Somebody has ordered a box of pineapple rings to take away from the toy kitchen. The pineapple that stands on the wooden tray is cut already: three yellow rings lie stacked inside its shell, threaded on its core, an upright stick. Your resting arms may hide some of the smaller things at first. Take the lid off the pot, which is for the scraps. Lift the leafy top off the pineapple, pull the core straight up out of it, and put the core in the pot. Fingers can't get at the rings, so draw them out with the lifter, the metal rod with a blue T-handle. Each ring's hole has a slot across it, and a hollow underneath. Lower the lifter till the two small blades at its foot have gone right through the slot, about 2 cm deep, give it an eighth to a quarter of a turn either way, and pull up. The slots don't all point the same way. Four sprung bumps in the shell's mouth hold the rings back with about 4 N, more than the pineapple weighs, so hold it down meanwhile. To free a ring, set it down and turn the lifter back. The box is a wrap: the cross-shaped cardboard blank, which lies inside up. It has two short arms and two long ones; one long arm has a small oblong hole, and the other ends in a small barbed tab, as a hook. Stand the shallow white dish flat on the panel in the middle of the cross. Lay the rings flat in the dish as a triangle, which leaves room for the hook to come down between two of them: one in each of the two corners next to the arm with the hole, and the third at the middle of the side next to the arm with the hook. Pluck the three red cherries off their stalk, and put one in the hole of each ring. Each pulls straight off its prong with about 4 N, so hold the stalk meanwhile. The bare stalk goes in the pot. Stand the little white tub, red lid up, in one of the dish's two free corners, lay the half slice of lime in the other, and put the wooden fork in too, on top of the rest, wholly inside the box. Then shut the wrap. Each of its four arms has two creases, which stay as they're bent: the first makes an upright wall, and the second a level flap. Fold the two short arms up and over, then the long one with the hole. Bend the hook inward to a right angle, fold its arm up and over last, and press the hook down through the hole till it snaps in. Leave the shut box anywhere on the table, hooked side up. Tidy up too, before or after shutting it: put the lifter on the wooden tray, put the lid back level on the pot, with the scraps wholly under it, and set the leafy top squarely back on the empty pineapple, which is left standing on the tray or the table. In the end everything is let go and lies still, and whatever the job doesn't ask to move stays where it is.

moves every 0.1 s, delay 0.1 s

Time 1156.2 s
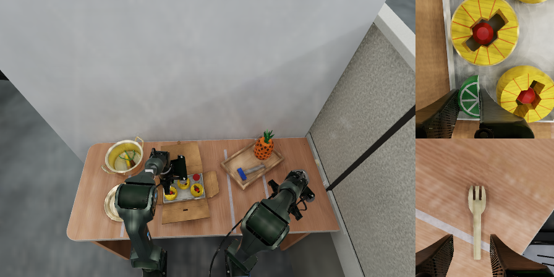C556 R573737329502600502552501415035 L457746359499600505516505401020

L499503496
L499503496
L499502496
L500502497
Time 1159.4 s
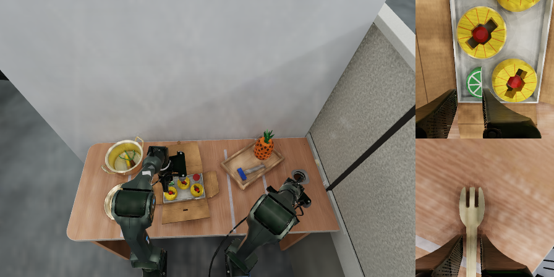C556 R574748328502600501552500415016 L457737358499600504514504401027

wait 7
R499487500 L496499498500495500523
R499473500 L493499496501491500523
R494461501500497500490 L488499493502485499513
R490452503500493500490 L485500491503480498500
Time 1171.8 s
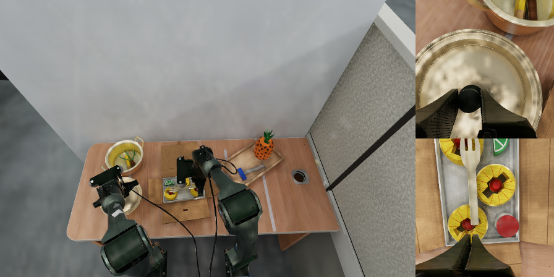C556 R491733353488599500492499600000 L413727339479593530584501555023

R542506505500505508500 L501466514501502500490
R542507505500505507500 L501475527501504500490
R540507504500505507500 L500482534501505500490
R533506503500505506500 L500490538501505499490
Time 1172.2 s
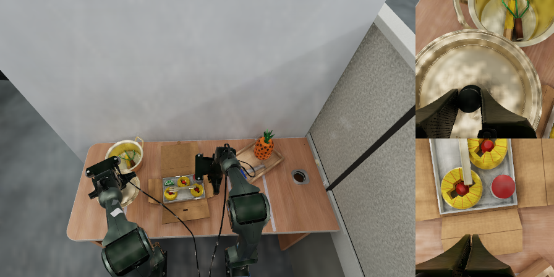C556 R506734356478598501500499600000 L413717346480593532586501551023

R527505502500504505500 L500495541500505499490
R523506501499503504500 L500497543500505499490
R515506500499502503500 L501497543501505499490
R508506498 L500496539501504499490
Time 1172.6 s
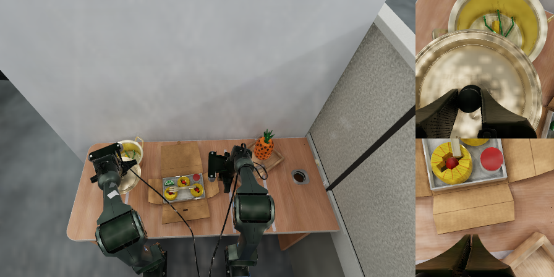C556 R515734358473596504504497600000 L412718360482593533589501545023

R502507497 L500496533501503499490
R501507497 L501495527500503499490
R501507496 L502495519
R501507496 L502495516500502499490
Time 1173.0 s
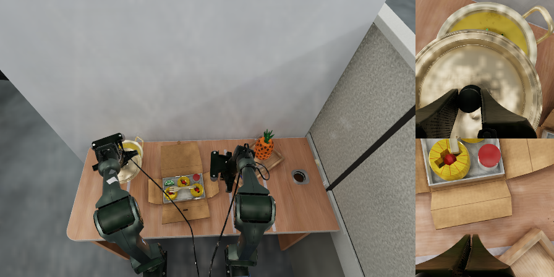C556 R515734358473596504504497600000 L411718369484593534591501542023

R501506497 L501496514
R500504498 L501496512501502500490
R500502499 L501495511
L501494510
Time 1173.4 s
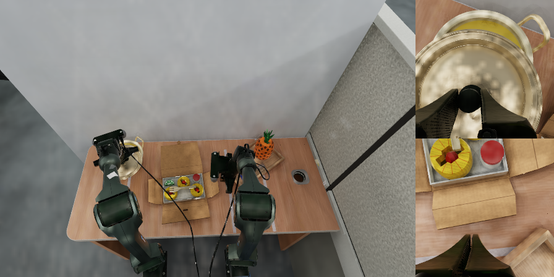C556 R515735357472596502504499600000 L411719373484593533591501540023

L501494511
L501494511501501499490
L501495508
L501495504
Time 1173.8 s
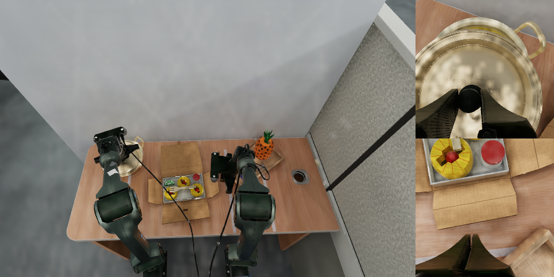C556 R515735357472596502504499600000 L411718376485593534592501540023

L502495502
L502494501
L501494501
L501495501
L501495501
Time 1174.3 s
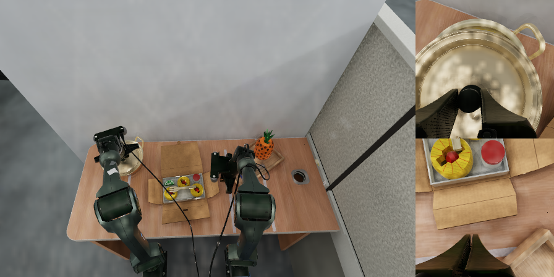C556 R515735357472596502504499600000 L411718376485593534592500539023

L501497501
L500498500
L500498500
hold
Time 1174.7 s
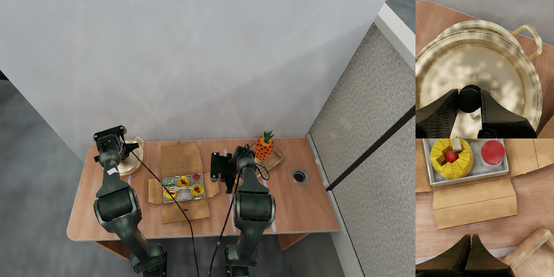C556 R515735357472596502504499600000 L411718376486593534592500539023

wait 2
L497498511
L493498521
L492507525
L494516521
L497517513
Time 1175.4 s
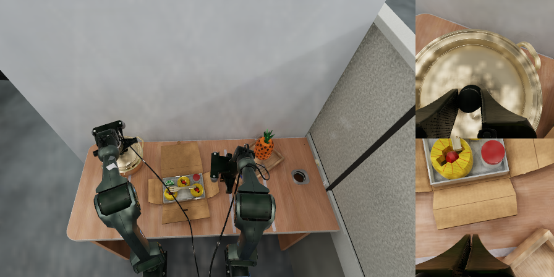C556 R515735357472596502504499600000 L409718383485592535592500539023

L498517508
L499515505
L499514504
L499515502
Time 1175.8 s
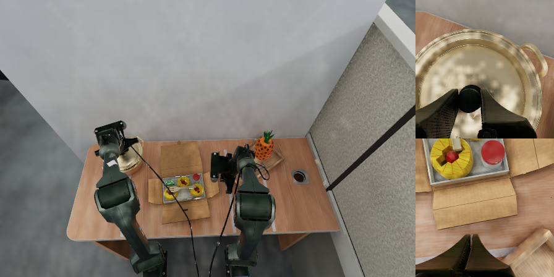C556 R515735357472596502504499600000 L408721385486593535592500539023

L500514501
L500513501
L500514500
L500515500
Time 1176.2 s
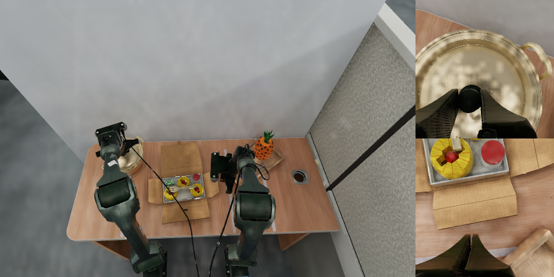C556 R515735357472596502504499600000 L408724385486593535592500539023

L500514500
L499511501
L499508501
L500507500
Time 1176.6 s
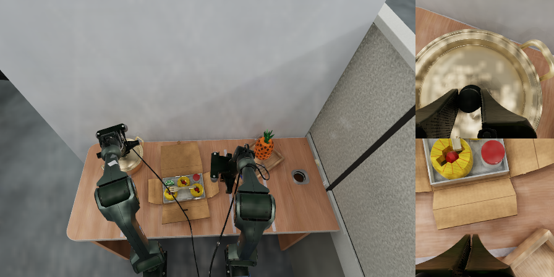C556 R515735357472596502504499600000 L408726385486593535592500539023

L500506500
L500506500
L500505500
L500504500
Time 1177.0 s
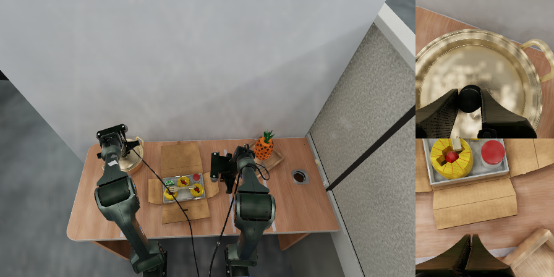C556 R515735357472596502504499600000 L408727385486593535592500539023

L500502500
L500502499
L500502499
L500502499
L500502499
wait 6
L500501499500501500528
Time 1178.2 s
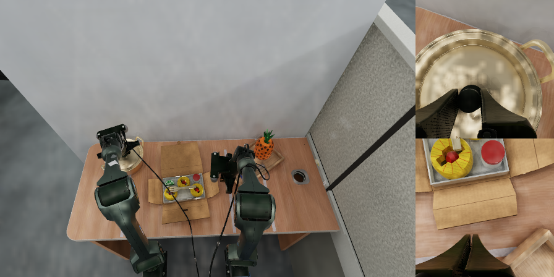C556 R515735357472596502504499600000 L408727385485592535592500539023

L500501499500501500528
L500500500500500501519
L499496502
L499495503
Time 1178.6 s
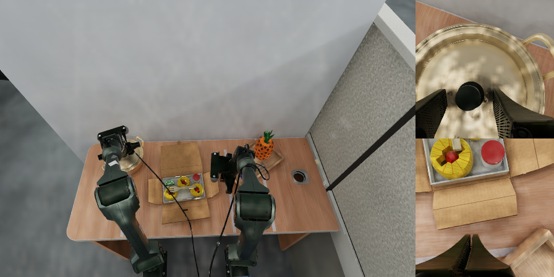C556 R515735357472596502504499600000 L409729384486593534592500539048

L499495502
L500495502
L500481501501501500500
L501468501
L505469492499509501500
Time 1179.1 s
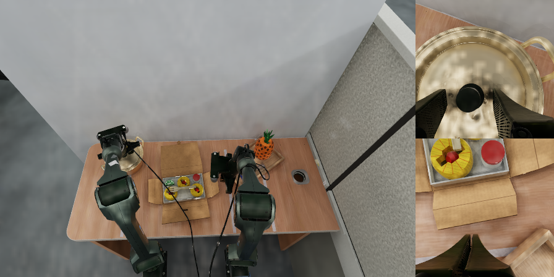C556 R515735357472596502504499600000 L408725385485593535592500539048

L510478483498517501500
L513494478497523501500
L514505475496525500500
L513511473496525500500
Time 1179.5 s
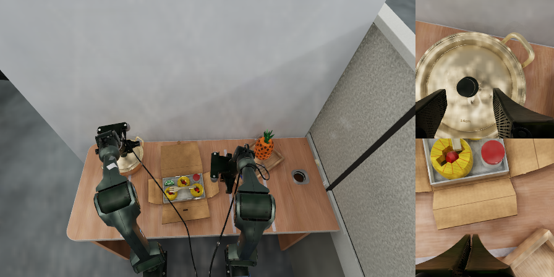C556 R515735357472596502504499600000 L411719382490592537598502521048

L513511474496525501500
L513510475497524501500
L513509476497524501500
L514509475497524500500
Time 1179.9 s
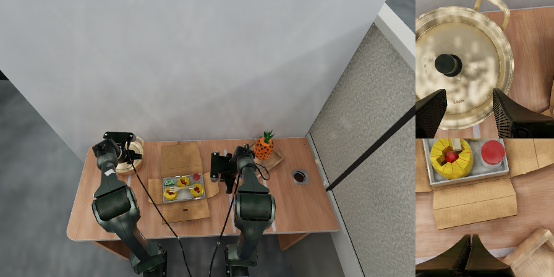C556 R515735357472596502504499600000 L416723373500594534599503490048

L514509475497525500500
L515510474497525500460
L515510473497525500460
L515510473497525500465
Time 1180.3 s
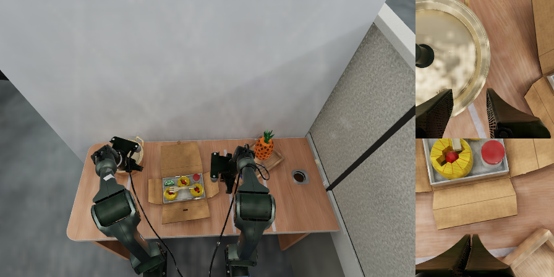C556 R515735357472596502504499600000 L420726366508595531593505463016

L515510473496525499484
L516510473496525499500
L516510473496525499500
L517510472496525499500
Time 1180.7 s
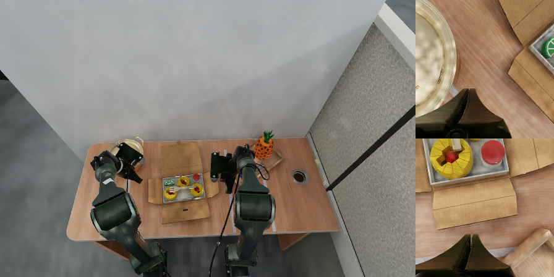C556 R515735357472596502504499600000 L423729360514595527581505441000

L516510473496525499500
L516510472496525499500
L516509474497523499500
L512506479497517498500
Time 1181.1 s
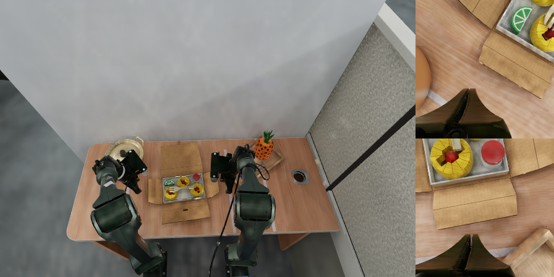C556 R515735357472596502504499600000 L428733353519596518559504419000

L511505482497514498500
L510504483497513498500
L510505482497512499500
L509504483497512499500
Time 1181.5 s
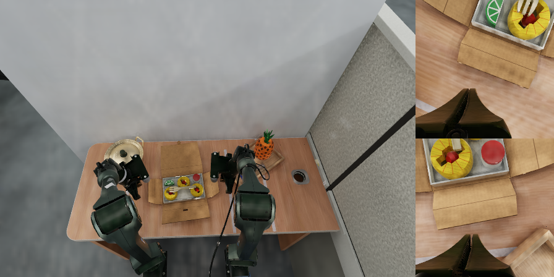C556 R515735357472596502504499600000 L430734349521597515547503412000

L508503486497509498500
L507503487497508498500
L508503486497508498500
L509504485497509498500
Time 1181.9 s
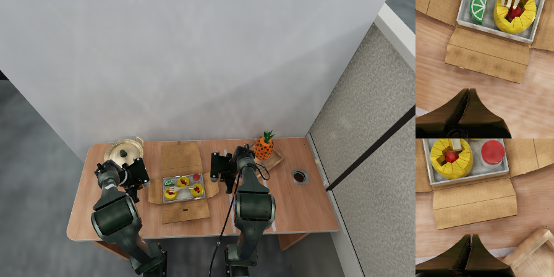C556 R515735357472596502504499600000 L431735347522597513540503408000

L508503486497508498500
L507502489497506498500
L506501491497503498500
L506500492497502498500
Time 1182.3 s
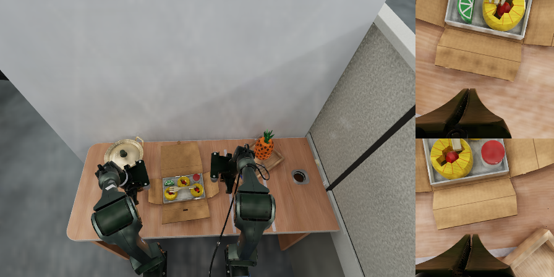C556 R515735357472596502504499600000 L431735346522597511535503406000

L506500492497502498500
L506500493497502498500
L505500494498501498500
L503500496
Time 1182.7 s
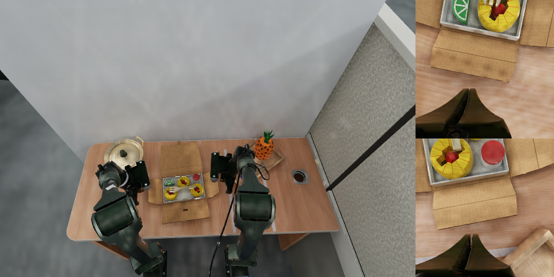C556 R515735357472596502504499600000 L432735344523597509534501406000

L501500498
hold
hold
hold
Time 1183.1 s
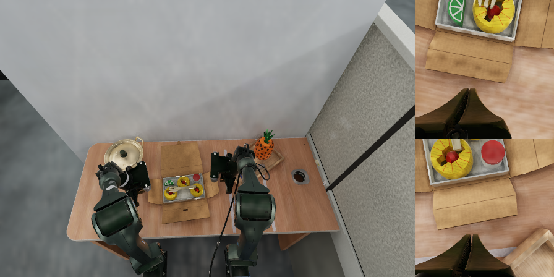C556 R515735357472596502504499600000 L433735344524597508533500406000

R499510500 L500511501
R499521500 L501521501
R497527500 L503527503
R495528500501500500500 L504529504
R489515500500504502500 L509516505500496498500
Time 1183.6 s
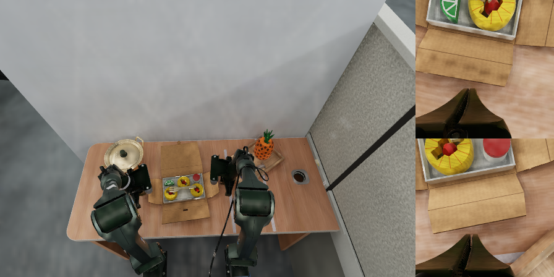C556 R515743356472596501506500600000 L434742343525597508533499406000

R485502500499506503500 L513504505500493496500
R481491499498510506500 L516495505499489494500
R479487498497513507500 L520491505498486492500
R477485497497511507500 L523490504498487492500
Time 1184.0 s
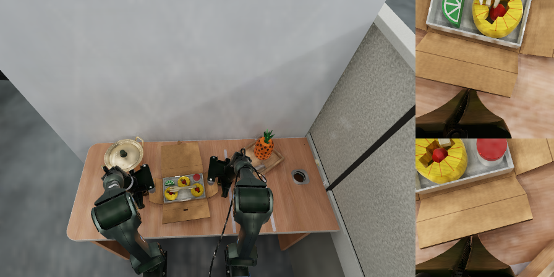C556 R511744357469595504516501599000 L437742345528596510541498409000

R475485495497508507500 L524489502498490493500
R475485494498504505500 L524490501498494495500
R475486494498502504500 L525491501499496496500
R475486494499500504500 L524491501499498496500
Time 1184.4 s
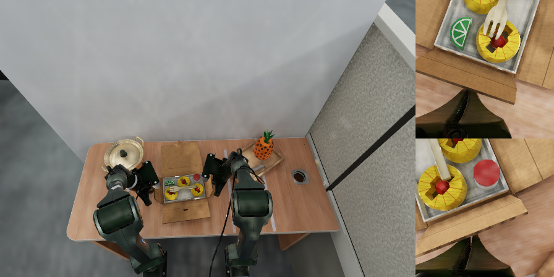C556 R504740356465594504523504597000 L444738346531594512547495412000

R476486494499499505500 L523491501500498495500
R476488495500499506500 L523494501500499493500
R477491496501499507500 L522498502501499492500
R482493497501499506500 L517499501501499494500
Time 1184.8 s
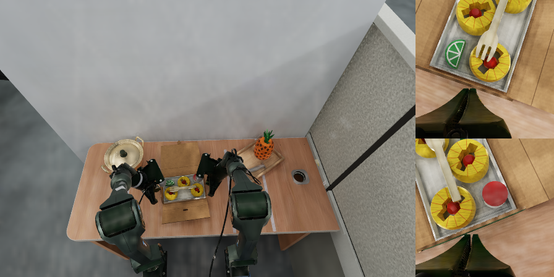C556 R499739355461592504524506597000 L450737346536593513548494413000

R483495497501499506500 L516502501501500495500
R483497497501498506500 L515504501501500495500
R484499496501498505500 L513505502501500496500
R486500496501498504500 L509505502501499497500
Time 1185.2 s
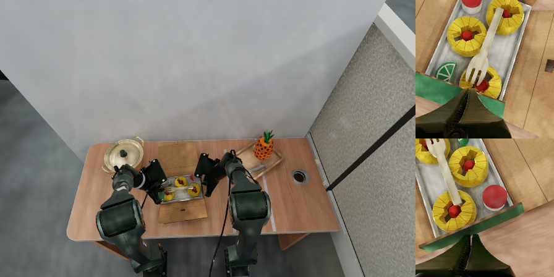C556 R496738355457590505524507597000 L454737346540591514548492412000

R488502496501498503500 L507507502
R489504496500498503500 L506509502500499498500
R490506496500498503500 L506511502500499498500
R492506497 L504509503
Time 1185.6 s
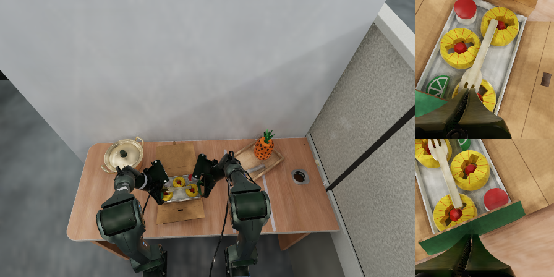C556 R493739355454588506524506597000 L456738346543589515547492412000

R494504497 L502507503
R496502497 L500505503
R497502497 L499504503
R497502497 L499504502
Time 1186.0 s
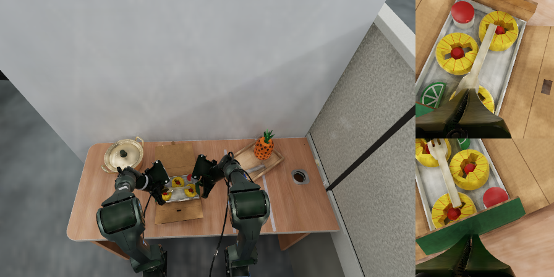C556 R492739355453588506524506597000 L457739347544589515547492412000

R497502497 L499504502
R497502497 L499503502
R498501498 L500502501
hold
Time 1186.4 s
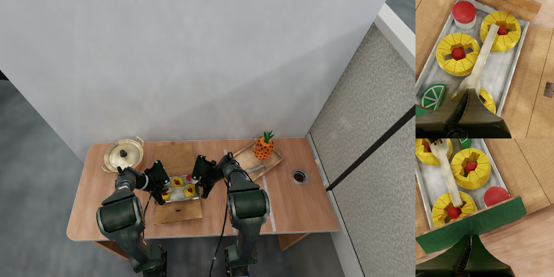C556 R491740354452588505523507597000 L457740347543589515548492413000

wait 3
L496492500500501499500
L492483500
L484483500
L476485499
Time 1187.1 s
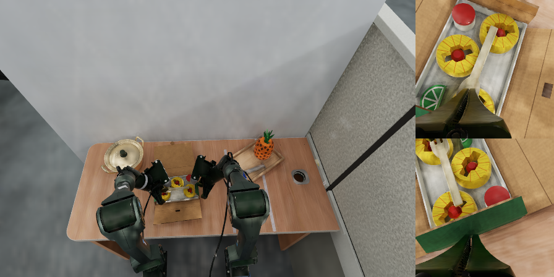C556 R491740354452588505523507597000 L456738347545588514547491412000

L478496498
L484504498501501502500
L491509499
L495512499
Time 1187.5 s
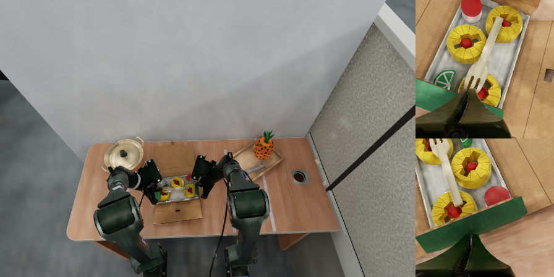C556 R491740354452588505523507597000 L451737347544588515547492412000

L496510499
L496506499
L488498498498499503500
L479492497497499506500
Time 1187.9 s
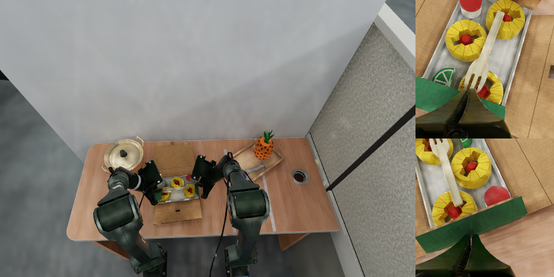C556 R491740354452588505523507597000 L450739347544589515546492412000

L468493496497499509500
L462495496496499510500
L473504497498499508500
L485513498498499504500
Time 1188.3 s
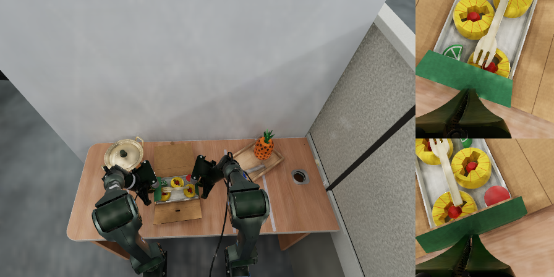C556 R491740354452588505523507597000 L441739345535593512547494412000

R501497500499500496500 L496516499
R502495500499500491500 L501516500
R501490500499500491500 L502509500
R499485501500500492500 L500504501
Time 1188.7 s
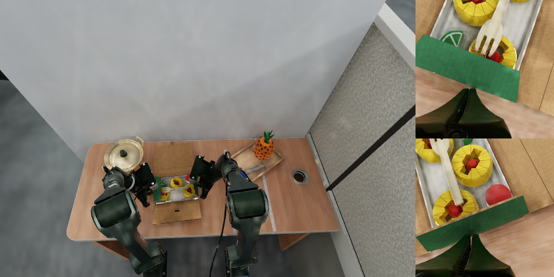C556 R491740353458591502523508597000 L440744345534594511548493413000

R492486502502500498500
R487489504503501503500
R489492505504501504500
R488495504504501505500 L502499499
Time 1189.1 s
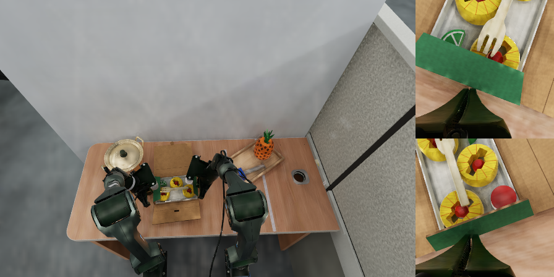C556 R489738352459591501522509597000 L440744346533594512549494413000

R487498504504501505500 L502499499
R488499504504501504500 L502499499
R491499504503501503500 L502499499
R494502504503501503500 L502500499
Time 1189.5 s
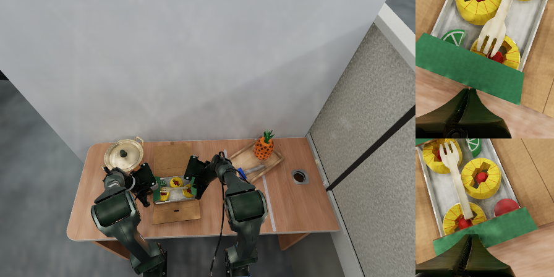C556 R485738352455589502522509597000 L440744346533594512549494413000

R495505504503501502500
R495507504502501502500
R496506504
R498505503
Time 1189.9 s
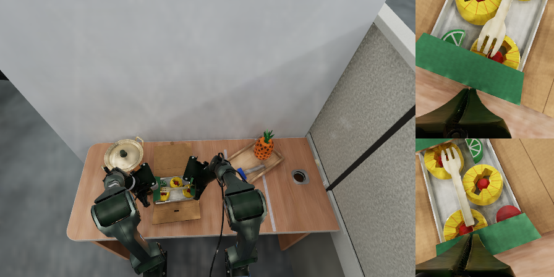C556 R483739352452588503521508597000 L440744346533594512549494413000

R500504503
R501503503
R501503503
R502503503
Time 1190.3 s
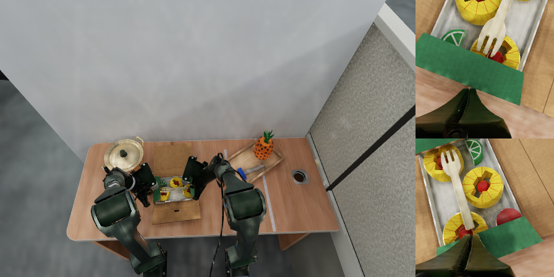C556 R483739352452588503521508597000 L440744345533594512549494413000

R501503502
R501502502
hold
hold
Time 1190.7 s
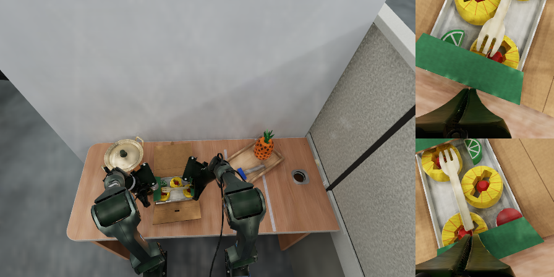C556 R483740352452588503522508597000 L440744345534594511548493413000

hold
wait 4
R501486497501499499540 L496488500
R501474493502498499540 L494476500
R502472480506494495538 L497468511504502503540
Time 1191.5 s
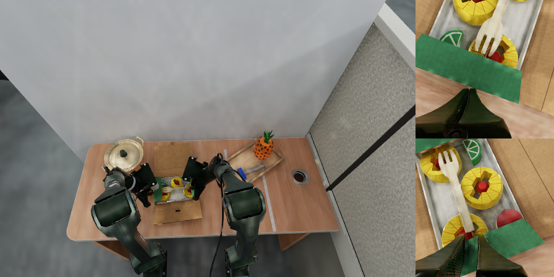C556 R483739352453588504522508597021 L441743345535593510548492412000

R501475468509489493518 L499465524507504506540
R501483469508490493506 L499472525507504506538
R503489469507490493500 L503478531508505507519
R503491469508490492500 L506483536509505508507
